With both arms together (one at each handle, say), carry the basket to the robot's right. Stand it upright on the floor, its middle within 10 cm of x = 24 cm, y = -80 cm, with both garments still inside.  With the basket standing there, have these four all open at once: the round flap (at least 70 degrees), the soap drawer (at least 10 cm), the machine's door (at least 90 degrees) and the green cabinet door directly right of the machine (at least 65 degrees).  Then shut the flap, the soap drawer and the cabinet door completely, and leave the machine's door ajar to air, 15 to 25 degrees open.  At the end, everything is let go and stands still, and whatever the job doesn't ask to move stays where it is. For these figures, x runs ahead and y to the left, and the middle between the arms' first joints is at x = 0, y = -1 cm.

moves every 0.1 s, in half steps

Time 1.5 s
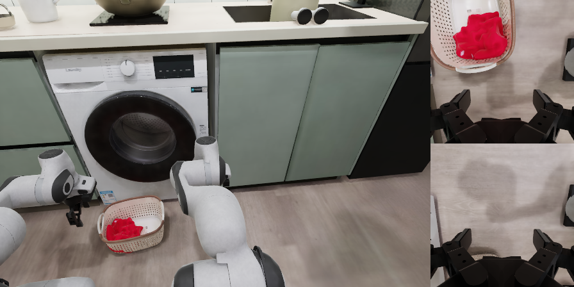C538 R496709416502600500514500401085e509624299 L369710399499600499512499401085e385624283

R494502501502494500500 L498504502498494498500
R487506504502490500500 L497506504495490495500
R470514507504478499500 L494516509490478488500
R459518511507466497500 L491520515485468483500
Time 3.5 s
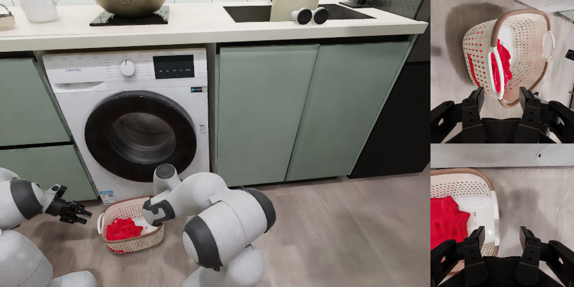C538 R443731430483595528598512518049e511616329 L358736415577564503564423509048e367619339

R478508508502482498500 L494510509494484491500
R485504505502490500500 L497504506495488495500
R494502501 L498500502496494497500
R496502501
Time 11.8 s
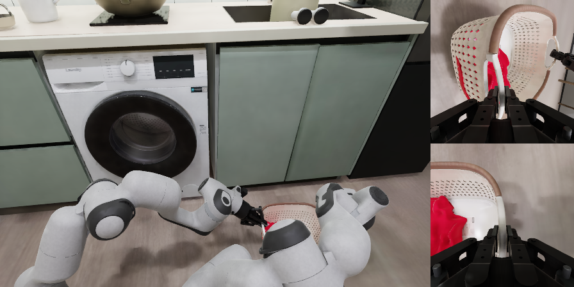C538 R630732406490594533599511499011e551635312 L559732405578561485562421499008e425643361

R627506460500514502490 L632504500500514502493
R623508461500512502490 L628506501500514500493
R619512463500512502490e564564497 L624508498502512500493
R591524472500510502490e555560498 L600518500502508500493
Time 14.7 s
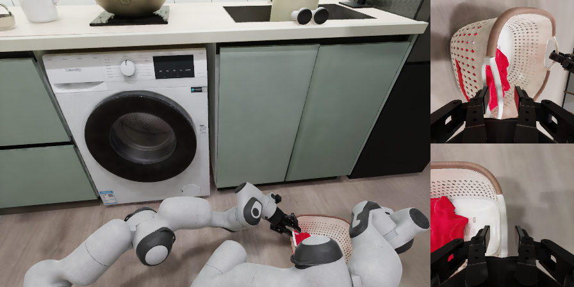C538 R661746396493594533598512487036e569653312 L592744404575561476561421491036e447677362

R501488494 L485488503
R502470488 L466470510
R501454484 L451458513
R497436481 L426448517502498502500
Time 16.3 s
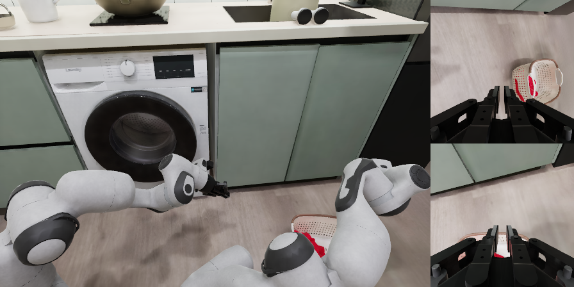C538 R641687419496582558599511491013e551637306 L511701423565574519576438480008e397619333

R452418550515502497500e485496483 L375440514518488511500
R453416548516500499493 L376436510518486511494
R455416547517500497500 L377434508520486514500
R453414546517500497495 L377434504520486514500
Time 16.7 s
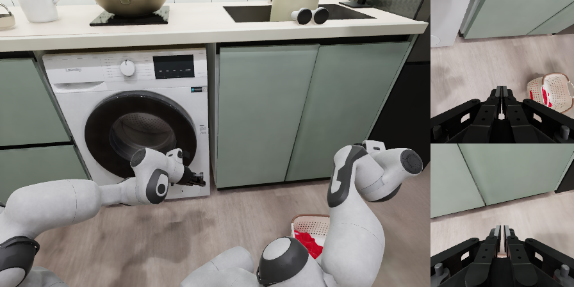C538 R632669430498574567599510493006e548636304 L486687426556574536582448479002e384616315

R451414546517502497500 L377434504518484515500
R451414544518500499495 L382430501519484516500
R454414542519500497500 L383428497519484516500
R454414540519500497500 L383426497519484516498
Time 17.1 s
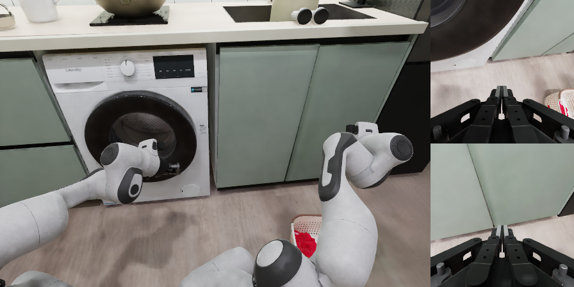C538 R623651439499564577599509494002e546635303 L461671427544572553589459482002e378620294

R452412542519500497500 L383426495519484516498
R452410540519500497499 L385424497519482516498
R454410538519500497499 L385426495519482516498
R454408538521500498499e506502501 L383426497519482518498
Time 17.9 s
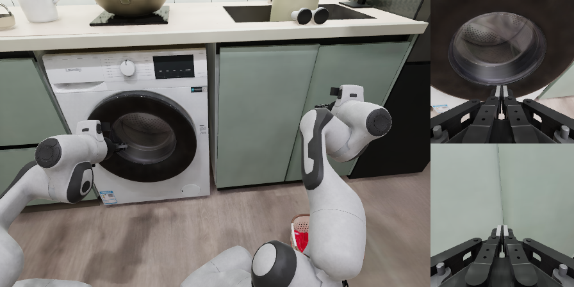C538 R604612456501539592600505497002e546633306 L413637427513557581599484496002e383635267

R454410540519500497499 L384424499519482516498
R454410540519500497499 L386424500519482516498
R456408541521500498499 L386422500519484516498
R456408541521500498499 L395424509522486514498
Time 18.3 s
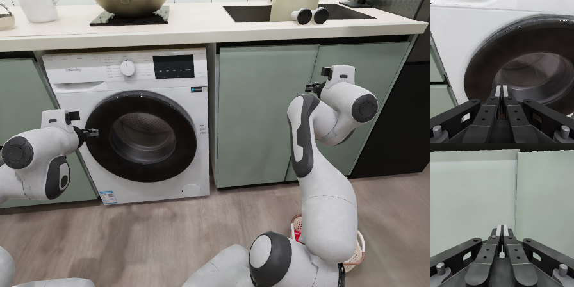C538 R594593464501524597600504498002e546631312 L389620427496545589600494507002e389637264

R454408540521500498499 L401426521524486514498
R460412543519500497499 L426430552530490512498
R465414545519500495499 L440432572535492510498
R479426547517500497499 L462442589537498509498
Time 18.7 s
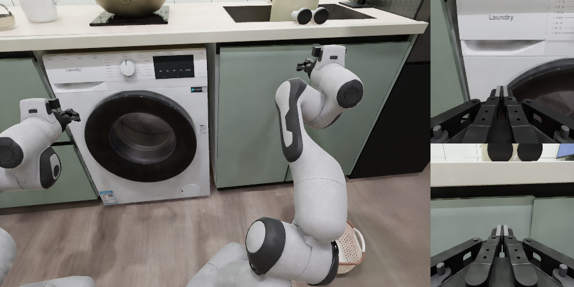C538 R586574473501510599600502499002e545628321 L374605438487522597599500513002e391631272

R489436547517500497499 L473448591535498506498
R497452540513500498499 L486456577530500503498
R496460534511500498499 L489464563524500504498
R498476520507500497499 L491476537514500503498
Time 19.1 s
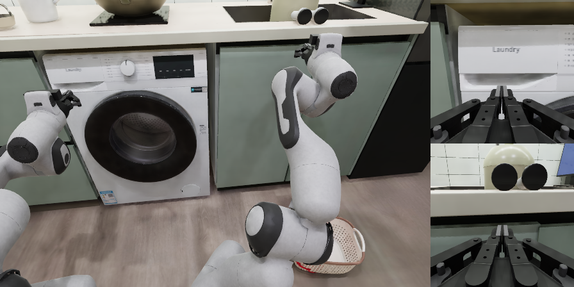C538 R585565480501501600600500499002e546627330 L370597452487502599599500513002e390622288

R500484512 L496486522508500501498
R499496506 L499494508
R498498502
R498500502
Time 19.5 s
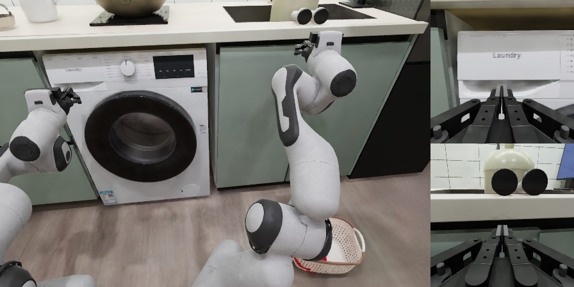C538 R585563481501500600600500499002e546627332 L370596454487500599599500513002e389621291

hold
hold
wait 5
R499502506 L499502506
R498504510 L498504512
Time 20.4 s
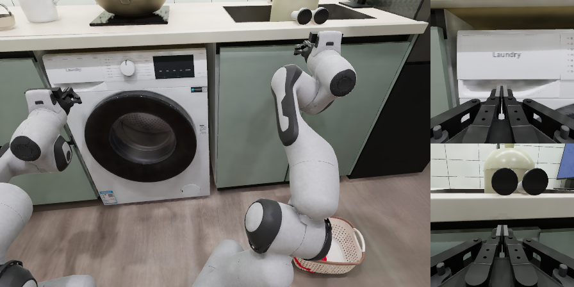C538 R585564482501500600600500499002e546627333 L369596455487500599599500513002e390621291

R498502512 L498504512
R498500512 L496502511
R498502512 L496504509
R498502512 L496504511
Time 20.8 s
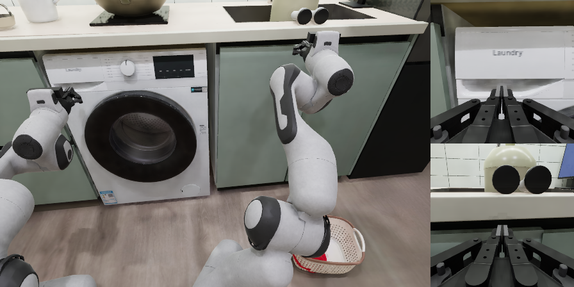C538 R585564484501501600600500499002e546627334 L369597457487500599599500513002e389620294

R498502512 L496504511
R500502510 L496502511
R498502510 L496502511
R498502512502502500499 L496502511
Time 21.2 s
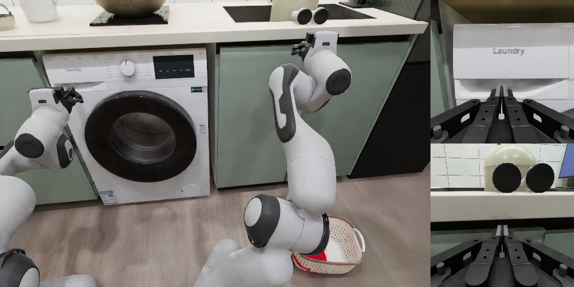C538 R584565486501500600600500499002e546627336 L368598459487500599599500513002e389619296

R497502514 L496504511
R498502512 L496504509
R500502512 L496502511
R502500511 L496502513
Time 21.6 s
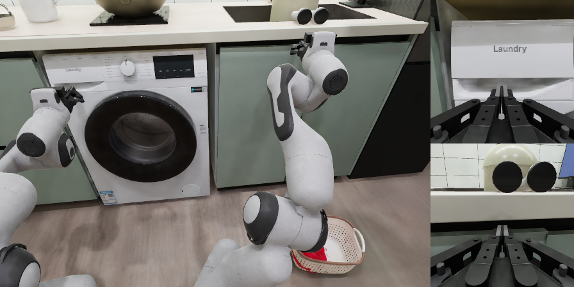C538 R584565488502500600600500498002e545627338 L368599462487500599599500513002e388619298

R500502512 L498500512
R498500512 L498502512
R500500512 L498500512
R500500512 L498500512
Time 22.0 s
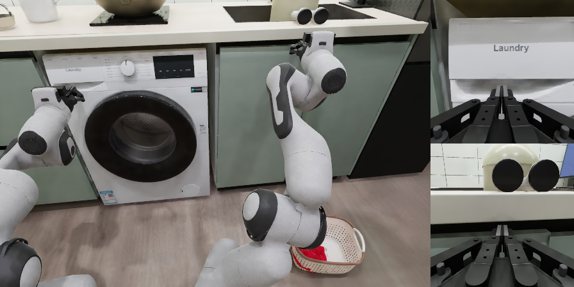C538 R584566491502500600600500498002e545627340 L367599464487500599599500513002e388618301

R499500514 L497500514
R502498513 L498500512
R500500512 L498500512
R500500512 L500498512
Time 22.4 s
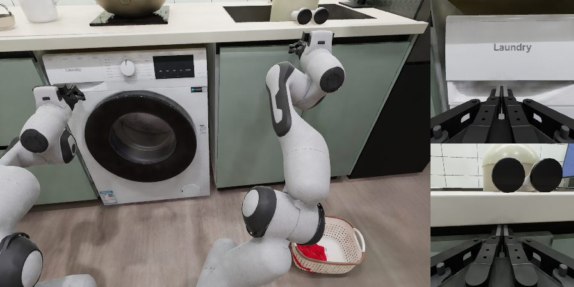C538 R584566493502500600600500498002e545627342 L366600467487500599599500513002e387617304

R500500512 L500498512
R500500512 L500498512
R500500512 L497500514
R502500513 L497498514
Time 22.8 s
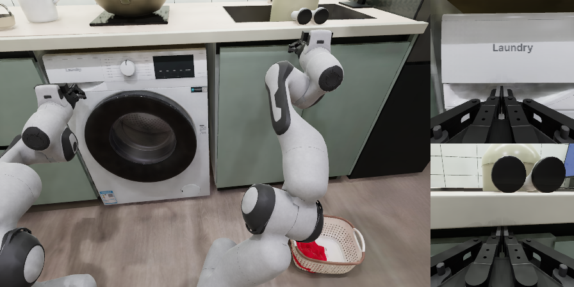C538 R584566495502500600600500498002e545627344 L366599469487500599599500513002e387617306

R502500513 L498498512
R499500508 L501496506
L502494500
L502492498
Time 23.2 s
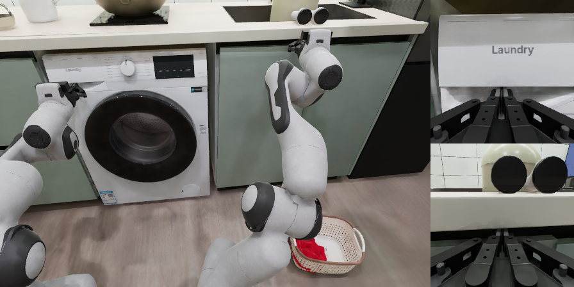C538 R584565496502500600600500498002e545627346 L366599471487500599599500513002e387617307

L500492500
L500492500
L500492498
L500492498
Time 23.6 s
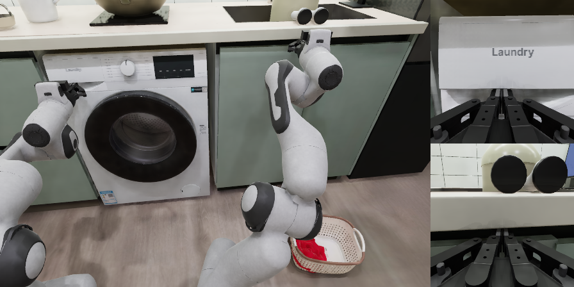C538 R584565496502500600600500498002e545627346 L366598471487501599599500513002e387617307

L500500500
hold
hold
hold
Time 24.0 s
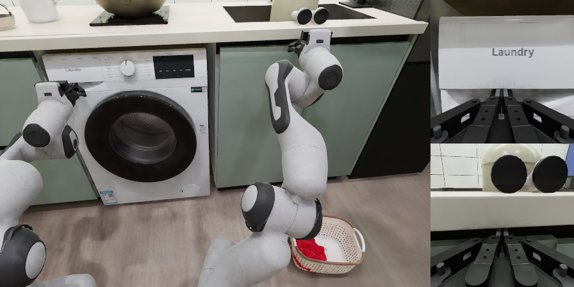C538 R584566496502500600600500498002e545627346 L366598471487500599599500513002e387617308

hold
R500506500
R500520500
R500522500
R498524500
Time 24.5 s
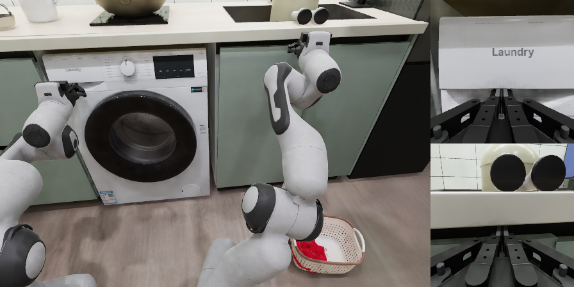C538 R584566496503498600600500497002e545627345 L366598471487500599599500513002e387617308

R498526502
R497528504494498499499
R498528498494500499499
R499528492494502501499
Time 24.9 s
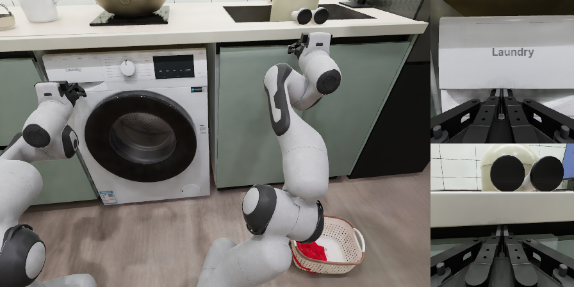C538 R584566495503497600600500497002e545627344 L366598471487500599599500513002e387617308

R501528484494504501499
R501526484492504499499
R501526486492504499499
R500528490494502501499
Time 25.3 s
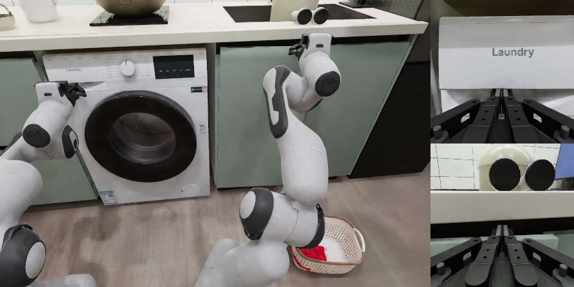C538 R585566490507498600600500493002e543626339 L366598471487500599599500513002e387617308

R499528492494502501499
R499528496
R499530496494502499499
R499530494494502499499
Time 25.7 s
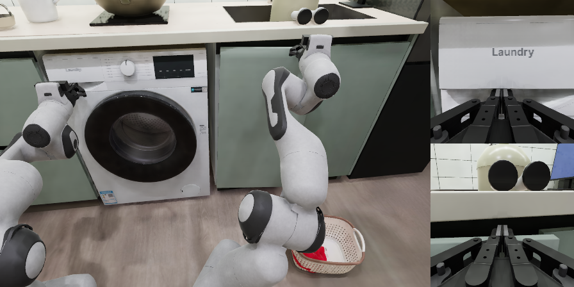C538 R585566488509497600600500491002e542625336 L366598471487500599599500513002e387617308

R498530498494502501499
R499530506492500501499
R498530510492500501499
R498528512494498499499
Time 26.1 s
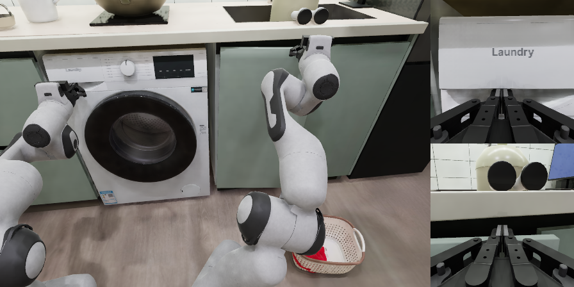C538 R585566487510497599600501490002e542625335 L366598471487500599599500513002e387617308

R500500500500500500499
hold
hold
hold
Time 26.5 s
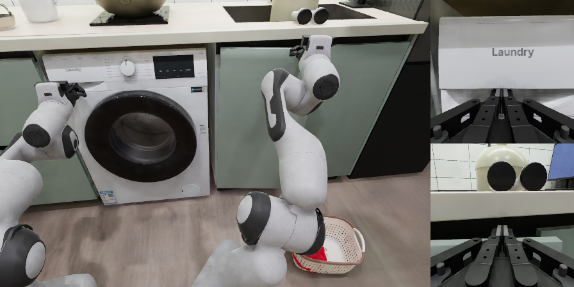C538 R585566486510497599600501490002e542624335 L366598471487500599599500513002e387617308

hold
hold
hold
hold
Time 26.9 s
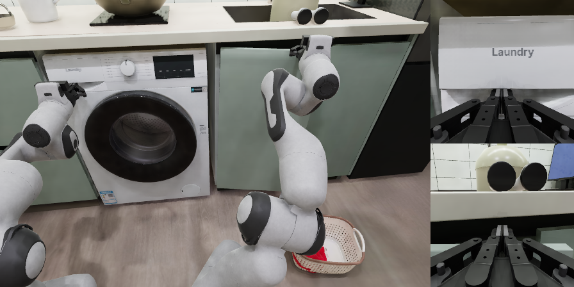C538 R585566486510497599600501490002e542625335 L366598471487500599599500513002e387617308

hold
R499504506496498499499 L500496500
R496508511494498499499 L500494500
R496508499494502501499 L500494500
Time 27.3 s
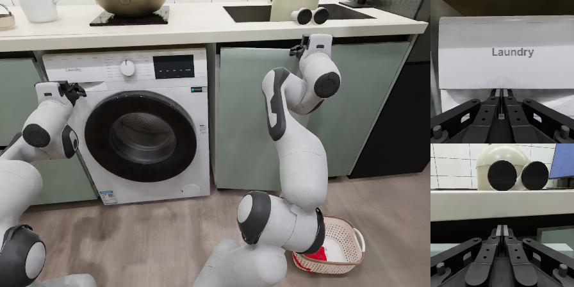C538 R585566487509499600600500491002e541624335 L366598471487500599599500513002e387617307

R497508483496506499499 L500494500
R494508444496514499499 L501494494
R491506415496520501499 L502494488
R484506396496526501499 L503494470
